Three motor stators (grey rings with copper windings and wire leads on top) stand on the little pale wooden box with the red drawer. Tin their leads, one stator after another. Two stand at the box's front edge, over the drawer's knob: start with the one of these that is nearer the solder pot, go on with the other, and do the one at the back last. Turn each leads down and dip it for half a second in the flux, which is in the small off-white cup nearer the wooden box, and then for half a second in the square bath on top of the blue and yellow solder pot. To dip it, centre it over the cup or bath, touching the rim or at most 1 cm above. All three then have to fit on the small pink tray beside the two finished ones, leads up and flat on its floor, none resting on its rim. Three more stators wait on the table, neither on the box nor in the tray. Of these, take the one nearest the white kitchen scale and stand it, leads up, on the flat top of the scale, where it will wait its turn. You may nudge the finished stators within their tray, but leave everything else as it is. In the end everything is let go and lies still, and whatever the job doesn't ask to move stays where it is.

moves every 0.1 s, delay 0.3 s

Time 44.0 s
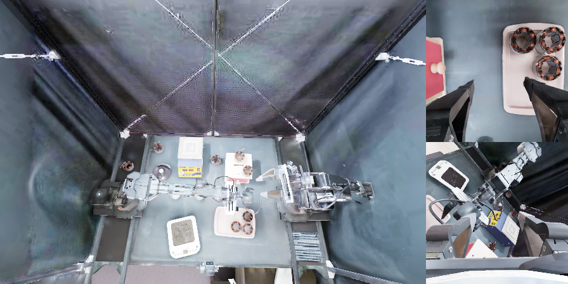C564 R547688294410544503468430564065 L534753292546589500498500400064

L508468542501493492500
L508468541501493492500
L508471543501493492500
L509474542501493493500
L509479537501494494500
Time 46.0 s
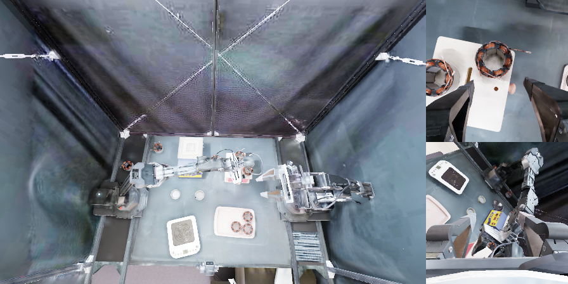C564 R547688294410544503468430564065 L543747328558581512521500402064

L502495505
L501496504
L501496502
L501498501
hold
hold
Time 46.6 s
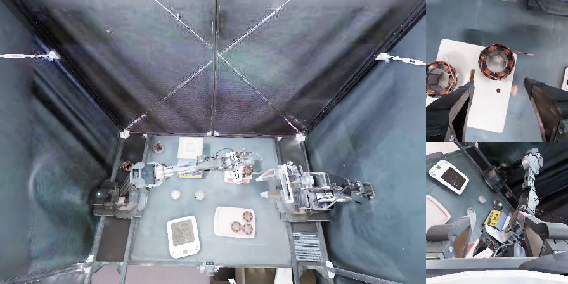C564 R547688294410544503468430564065 L543746329559580512521500402064

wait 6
L507511501
L514520503
L519527504
L521527504
L516521504
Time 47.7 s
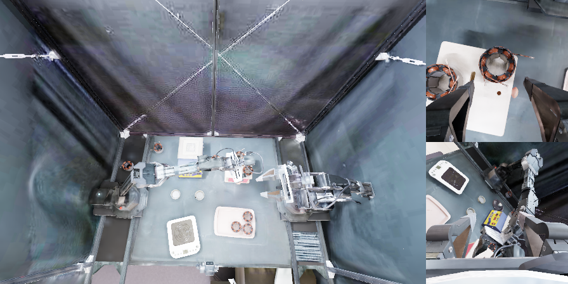C564 R547688294410544503468430564065 L545748330559580513521500402064

L512515503
L507506502
L503500501
L500498501
L500498501
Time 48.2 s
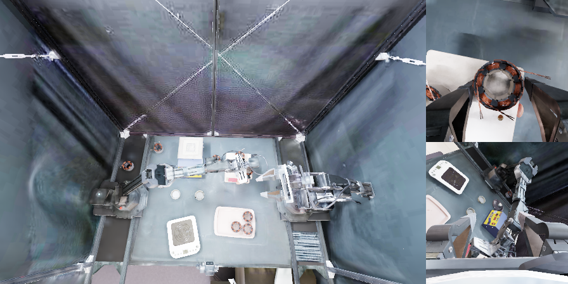C564 R547688294410544503468430564065 L552758331558580512521500402064

hold
L500498501
L500498500500500499480
L500498501500500499480
L499499500500500500488
L499499499500499500488
L499498499500499500488
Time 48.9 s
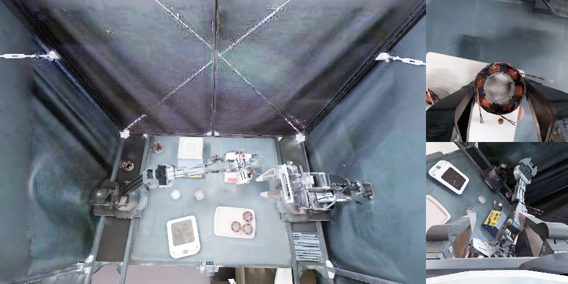C564 R547688294410544503468430564065 L553758331559580512521500402056

L499484499
L499468500
L501464499
L503459500505505497490
L502458500509511496490
